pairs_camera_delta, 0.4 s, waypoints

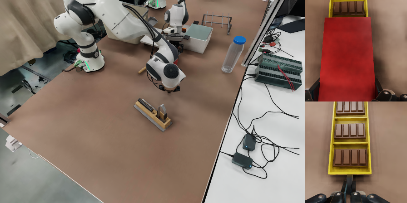R 108 -69 1078, 8 19 98, 99 9 -10, 9. L 156 -347 1288, -5 87 49, -99 -12 12, 79. Camera 851, -3 -59 -81

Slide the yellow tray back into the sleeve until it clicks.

R: position x=-6 y=-27 z=+7 rotation rx=+0.1 ry=+1.1 rz=+1.5 grip=-9 | L: position x=+0 y=-5 z=-7 rotation rx=+0.1 ry=+0.0 rz=+0.1 grip=-40
